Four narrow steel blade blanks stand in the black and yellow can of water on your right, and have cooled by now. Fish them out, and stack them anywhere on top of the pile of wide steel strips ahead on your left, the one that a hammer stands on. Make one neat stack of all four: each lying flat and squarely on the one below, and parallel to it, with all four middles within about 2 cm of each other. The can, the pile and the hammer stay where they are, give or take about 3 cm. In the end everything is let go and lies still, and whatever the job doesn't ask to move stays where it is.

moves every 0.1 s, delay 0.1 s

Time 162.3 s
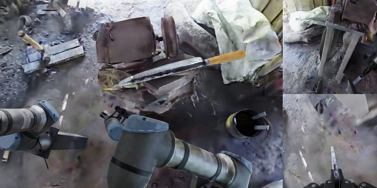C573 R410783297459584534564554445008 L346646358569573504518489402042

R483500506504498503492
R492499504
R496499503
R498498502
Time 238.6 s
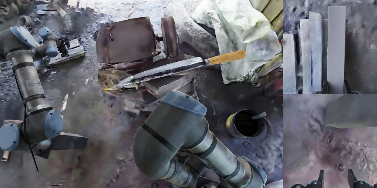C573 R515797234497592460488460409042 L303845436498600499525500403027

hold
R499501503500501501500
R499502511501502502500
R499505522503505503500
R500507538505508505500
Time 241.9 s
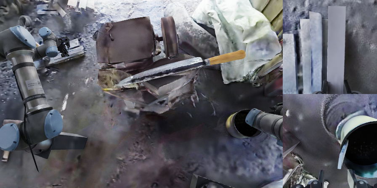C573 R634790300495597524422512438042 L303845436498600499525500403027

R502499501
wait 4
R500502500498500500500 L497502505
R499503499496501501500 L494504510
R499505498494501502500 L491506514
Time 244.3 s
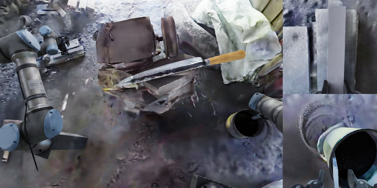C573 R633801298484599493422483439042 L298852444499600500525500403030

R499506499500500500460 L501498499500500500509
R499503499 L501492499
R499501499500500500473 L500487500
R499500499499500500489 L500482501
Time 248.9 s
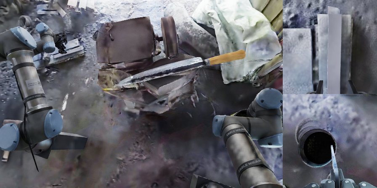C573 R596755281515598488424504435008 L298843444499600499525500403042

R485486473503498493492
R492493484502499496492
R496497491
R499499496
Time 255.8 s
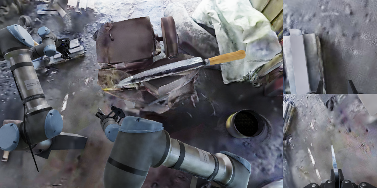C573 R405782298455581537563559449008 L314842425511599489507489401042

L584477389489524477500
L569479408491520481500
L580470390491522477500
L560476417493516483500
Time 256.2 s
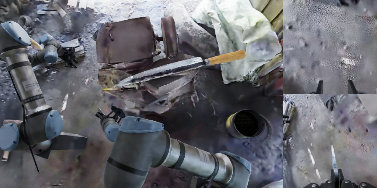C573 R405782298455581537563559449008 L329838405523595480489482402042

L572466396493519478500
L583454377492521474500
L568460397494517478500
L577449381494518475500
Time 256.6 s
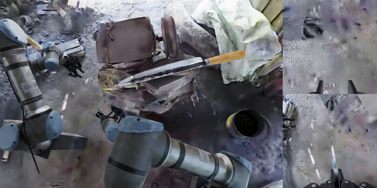C573 R405781298455581537563559449008 L346830380535588469471479407042

L556461412496513481500
L564451396496514478500
L568442385496514475500
L555451406496511480500
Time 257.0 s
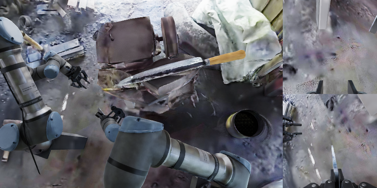C573 R405781298455581537563559449008 L364818352548578460454483413042

L558445399496511478500
L556443401497510479500
L554442403497509479500
L548446412498507481500
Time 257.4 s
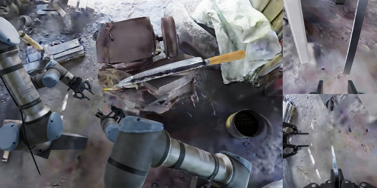C573 R405781298455581538563559449008 L376807331556569453445489418042

L536457432498505485500
L524471455499503490500
L514483473499502494500
L508491486500501497500
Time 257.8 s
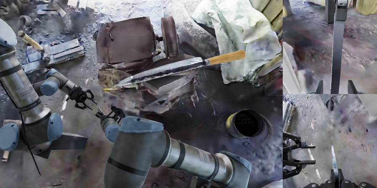C573 R405781298455581538563559449008 L385796314562560450440496420042

L504495492
L502497496
L501499498
hold
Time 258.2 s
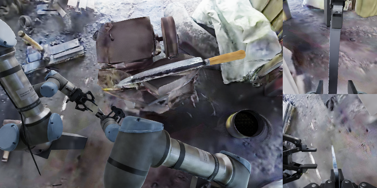C573 R405781298455581538563559449008 L387794311563559449439497421042

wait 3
L504504497
L508507494501500499500
L512511492502500498500
L514513490502500498500
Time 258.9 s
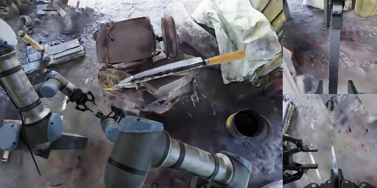C573 R405781298455581538563559449008 L388795311563559450439498421042

L515514489503500498500
L516515488503501498500
L516515488503501498500
L514513490
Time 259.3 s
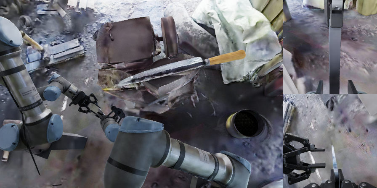C573 R405781298455581538563559449008 L391798308564559451439501421042

L511510491
L509508493
L506506495
L504504496
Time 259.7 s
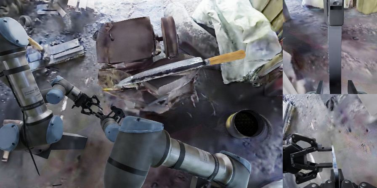C573 R405781298455581538563559449008 L394801306564559451438503421042

L503503497500499500460
L502502498500499500460
L501501498500500500460
hold
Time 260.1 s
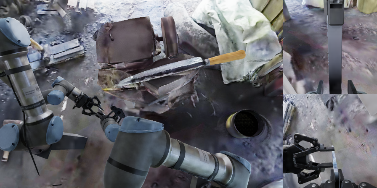C573 R405781298455581538563559449008 L395801306564559452438503421034

L500500499499500500473
L500500499499500500479
R500499499500500500534 L500500499499500500479
R500499499500500500534 L500500499499500500479
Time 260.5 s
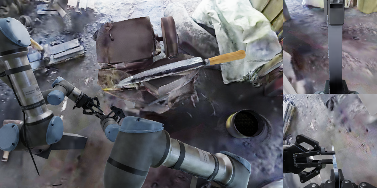C573 R405781298455581537563559449008 L395802306564559452438503421021

R501497499500500500534
R503496498500500500534
R505492496500500500522
R507490495500500500506
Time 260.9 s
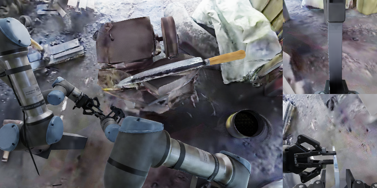C573 R405781298455581538563559449039 L395801305564559451438502421021

R507488494
R507488494
R507488495
R507489495
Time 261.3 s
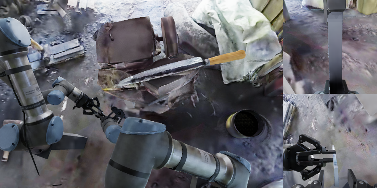C573 R407778296455581538563559449042 L395802305564559451438502421021

R506490495
R506492496
R505493496
R505493496
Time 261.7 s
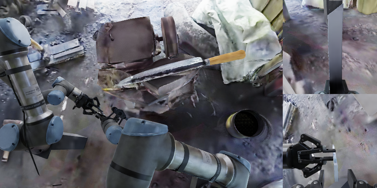C573 R408776295455581538563559449042 L395802305564559451438502421021

R505494497
R504494497
R504495497
R503496498
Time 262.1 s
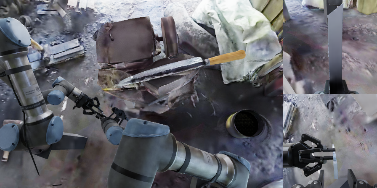C573 R409774295455581538563559449042 L395802305564559451438502421021

R503492497 L500497500
R504488497 L500494500
R503489498 L500494500
R503491498 L501495499
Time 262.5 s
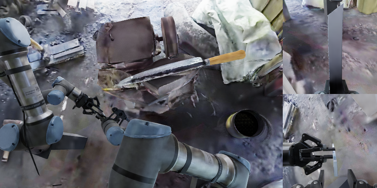C573 R409772294455581538563559449042 L395801306564559451438502421021

R502495499 L501497499
R501497499 L501498499
L500499498
L500499498
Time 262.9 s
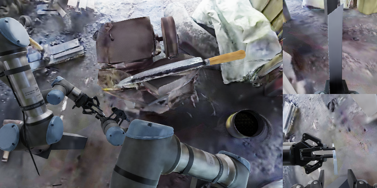C573 R410771294455581538563559449042 L395800306564559452438502421021

L500499498
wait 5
L498504505
L491514518501498504490
L481528539501497509490
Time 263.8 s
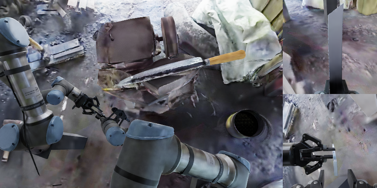C573 R410771294455581538563559449042 L395800306564559451438502421021

L467545565501494515490
L452560592502491521490
L458551579501492518490
L446558597502489522490
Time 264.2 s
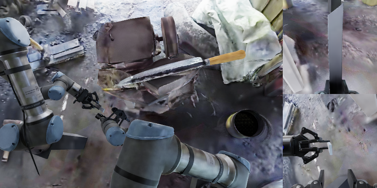C573 R410771294455581538563559449042 L388809319559566454441497419021

L434564615503486525490
L444552596502488521490
L429557616504484525490
L446541587503487519490
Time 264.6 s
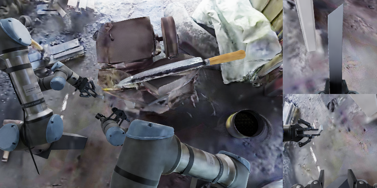C573 R410771294455581538563559449042 L373825346549578462452487413021

L430545609504483524490
L445533583503486518490
L427537607505481523490
L443527582504485517490
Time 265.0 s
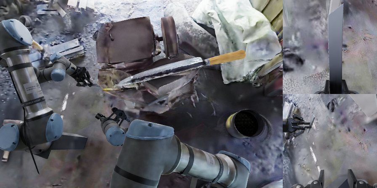C573 R410771294455581538563559449042 L360833366539586469464483408021

L425529605506480522490
L441521580505484517490
L424521599507479521490
L411517611509475523490
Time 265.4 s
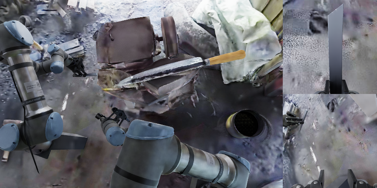C573 R410771294455581538563559449042 L344840389528593478480483403021

L426513591508479519490
L418508597509477520490
L417503594510476520490
L417499591510476519490
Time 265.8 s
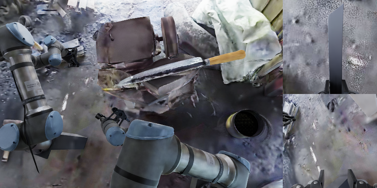C573 R410771294455581538563559449042 L323844415513599489504489401021

L424496581509478517490
L441496562507482513490
L460497540505488508490
L476498523503493505490
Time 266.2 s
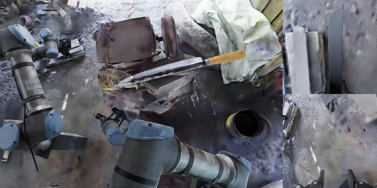C573 R410771294455581538563559449042 L308843432502600497520497402021

L487500512502496503490
L494501506
L497501503
L498501502
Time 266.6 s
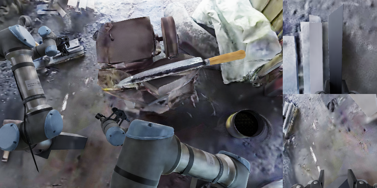C573 R410771294455581538563559449042 L304842436499600499524499403021

hold
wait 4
L497502504
L494504509
L491506513
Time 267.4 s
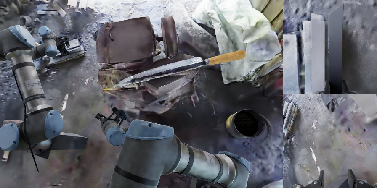C573 R410771294455581538563559449042 L303843437498600500525500403021

L489507516
L488508518
L489507516
L491511513
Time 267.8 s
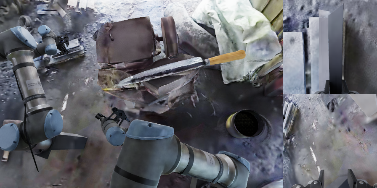C573 R410771294455581538563559449042 L300844441498600500525500403021

L493515510
L495516507
L497515505
L499513503
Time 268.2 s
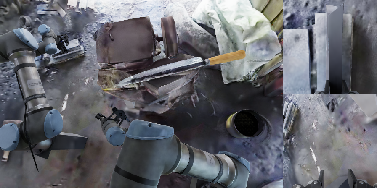C573 R410771294455581538563559449042 L299848444498600500525500403021

L499510501
L500507500
L500505500500501499521
L500503500500501499521
